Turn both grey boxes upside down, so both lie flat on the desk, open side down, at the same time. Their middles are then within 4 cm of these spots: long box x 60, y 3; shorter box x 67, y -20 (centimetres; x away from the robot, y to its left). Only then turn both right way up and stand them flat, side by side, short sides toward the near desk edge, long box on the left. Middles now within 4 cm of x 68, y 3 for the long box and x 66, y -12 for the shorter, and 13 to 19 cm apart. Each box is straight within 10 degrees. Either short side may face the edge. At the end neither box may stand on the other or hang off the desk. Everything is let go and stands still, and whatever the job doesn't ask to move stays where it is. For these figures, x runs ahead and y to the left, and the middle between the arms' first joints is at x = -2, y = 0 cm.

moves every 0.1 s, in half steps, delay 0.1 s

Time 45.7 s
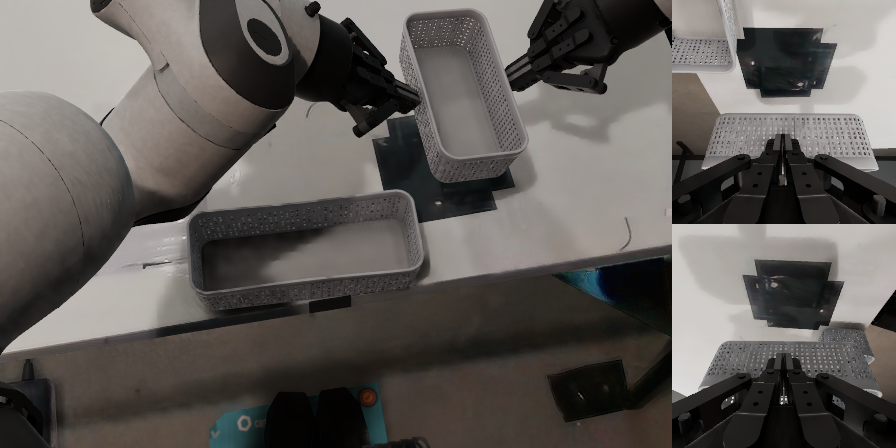C562 R548680389431572493517507402001e578599280 L519676380571569517481496598001e448589266

R451476446493492516499 L533496474504502496499e511490488
R448484465494492510499 L530500493
R447486475496492510499 L530502503
R449486480496492508499 L532500506
R449486480496492508499 L534500506
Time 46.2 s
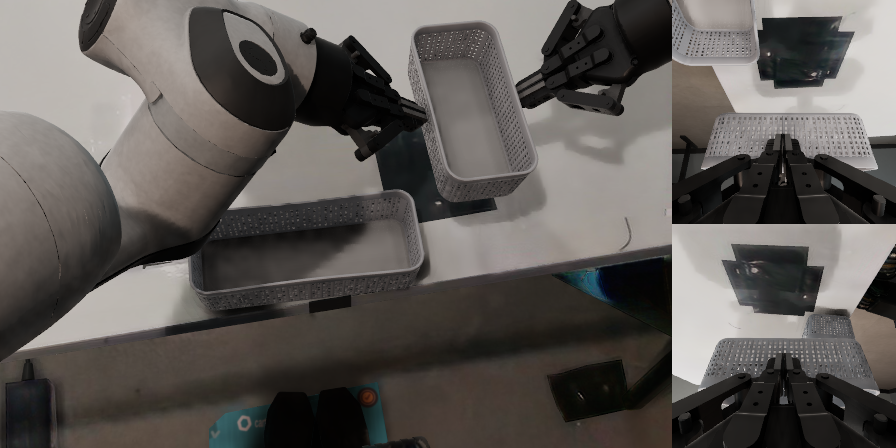C562 R548677383427568492517507402001e581594275 L520675375573567518482494598001e446584261

R449486480496494508499 L534498508
R449486480496494508499 L534498508
R456474462505494520499 L541486488515504487499
R465464442514492533499 L547474470527508479499
R469458426526492541499 L552470456539512476499
R472458417532490542499 L555468447545512480499
R468464418536490538499 L551470448549514484499
